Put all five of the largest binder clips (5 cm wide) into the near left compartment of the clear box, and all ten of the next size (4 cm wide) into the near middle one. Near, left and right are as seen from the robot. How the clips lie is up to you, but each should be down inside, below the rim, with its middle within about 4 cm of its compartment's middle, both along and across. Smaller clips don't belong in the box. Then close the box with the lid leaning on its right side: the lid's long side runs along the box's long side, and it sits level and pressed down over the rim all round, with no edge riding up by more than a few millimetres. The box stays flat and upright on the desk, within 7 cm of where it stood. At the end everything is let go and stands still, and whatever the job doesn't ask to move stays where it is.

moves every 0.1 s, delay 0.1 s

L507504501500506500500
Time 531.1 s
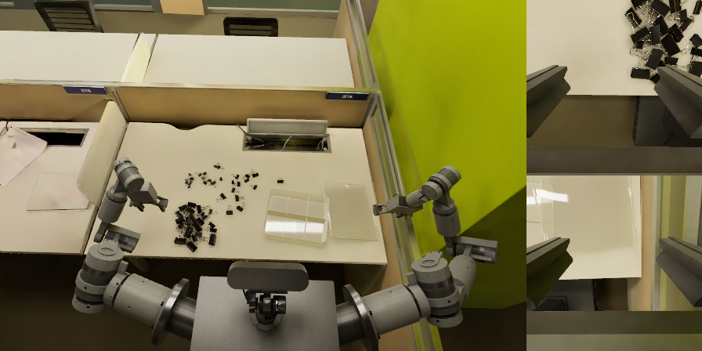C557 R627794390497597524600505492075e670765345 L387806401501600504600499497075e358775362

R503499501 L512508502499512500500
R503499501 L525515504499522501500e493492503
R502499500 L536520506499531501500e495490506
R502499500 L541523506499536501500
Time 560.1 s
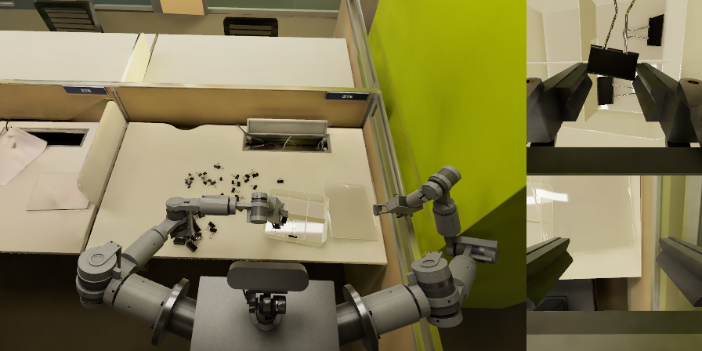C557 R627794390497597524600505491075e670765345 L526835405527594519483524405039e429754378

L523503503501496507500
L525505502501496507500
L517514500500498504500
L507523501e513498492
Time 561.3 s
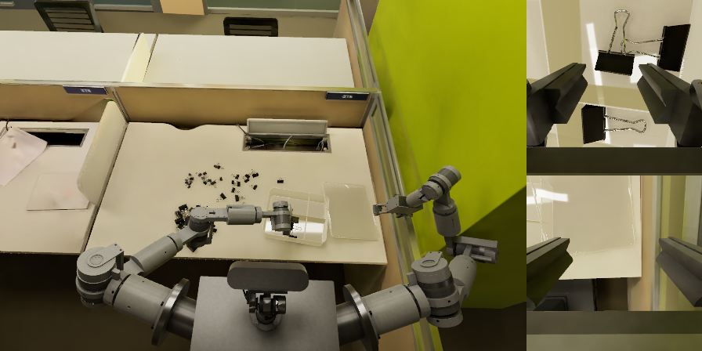C557 R627794390497597524600505491075e670765345 L534852406518596521484524404048e447753368

hold
hold
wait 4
L501490500
L501479500
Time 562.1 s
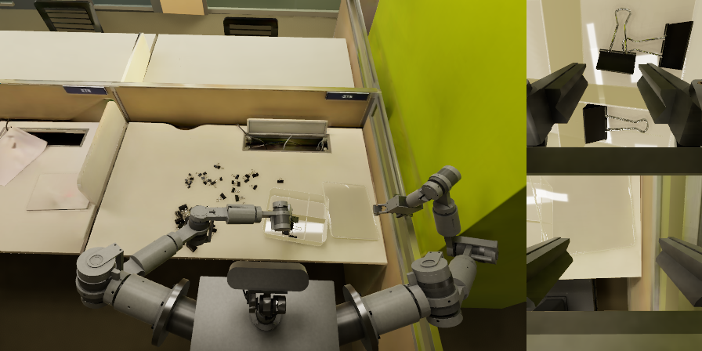C557 R627794390497597524600505491075e670765345 L534850406518596521484524404048e446751370

L499469500
L497462501
L482473501500503501500
L467487501499506502500e465492524
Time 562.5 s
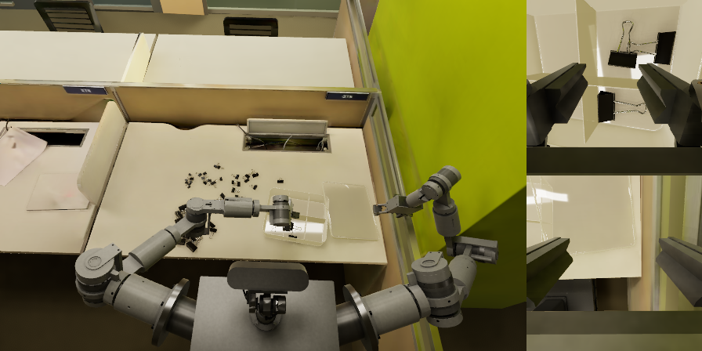C557 R627794390497597524600505491075e670765345 L532836405519596520482524405048e440747376

L451496501498509502500e450497526
L439501502498511503500
L435503501498511504500
L433502502499511504500
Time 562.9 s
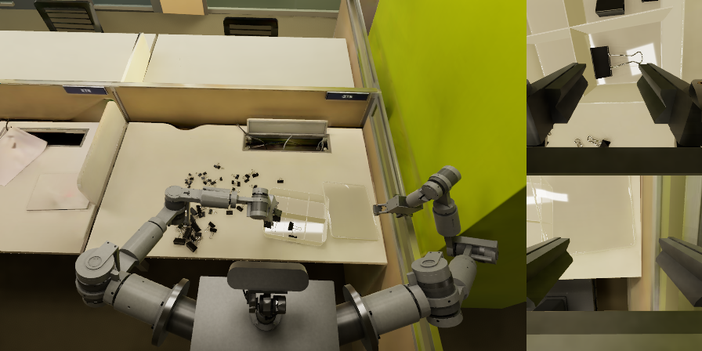C557 R627794390497597524600505491075e670765345 L508836407516597516466520408048e419746386

L433502502499512504500
L434502501498512504500
L434502501498511503500e442504499
L433502501498511503500e443504495
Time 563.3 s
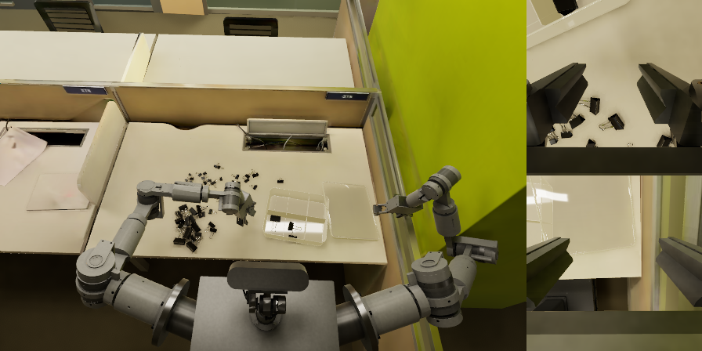C557 R627794390497597524600505491075e670765345 L480837408514599511447516417048e394745390

L432503501498511504500
L433503501498511504500
L435503500498511504500
L433502501498511504500
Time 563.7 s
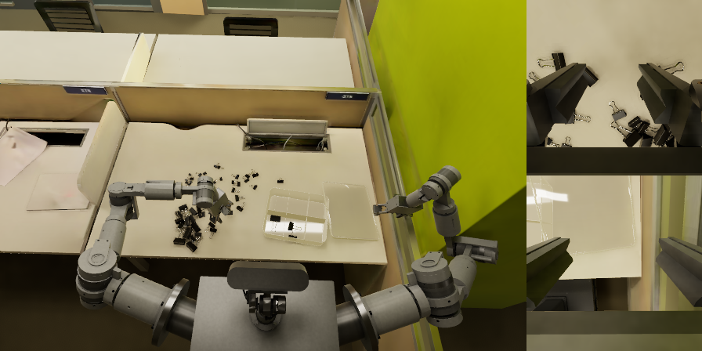C557 R627794390497597524600505491075e670765345 L451838409509599506432510428048e371744387

L433502501498511504500
L434502501498511504500e456495480
L435502500498511504500e459496479
L436502499498511504500
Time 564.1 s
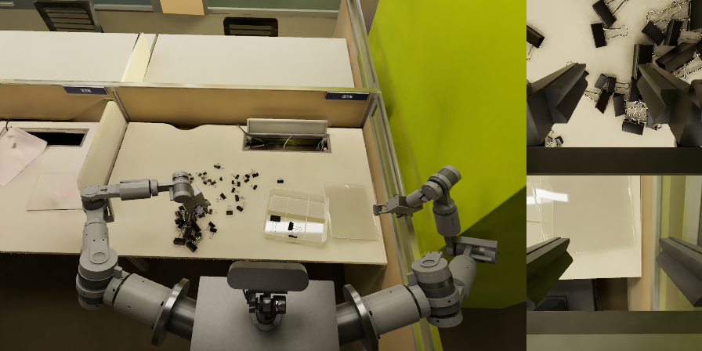C557 R627794390497597524600505491075e670765345 L424839411504600502419504442048e352740381

L445503499498510503500
L453504500498507502500
L471508500499503501500
L486512500
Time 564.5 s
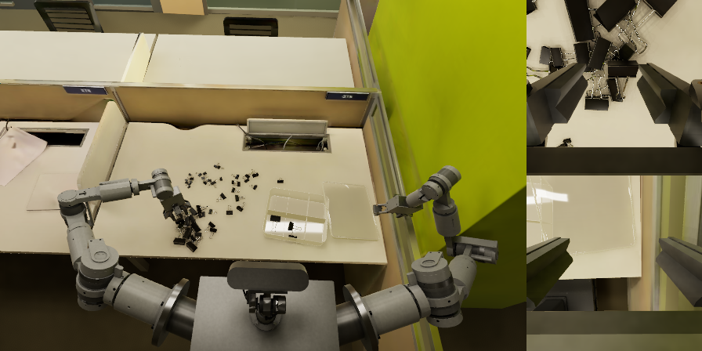C557 R627794390497597524600505491075e670765345 L404841412500600500413500451048e341737375

L495508500
L499502499
hold
hold
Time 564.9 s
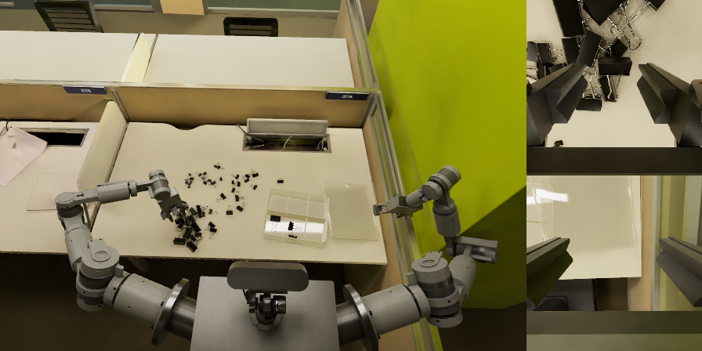C557 R627794390497597524600505491075e670765345 L404842411501600499413501451048e340738374

L499506500500502501505
L498513500500504501505
L499517499
L499518499
L500516499
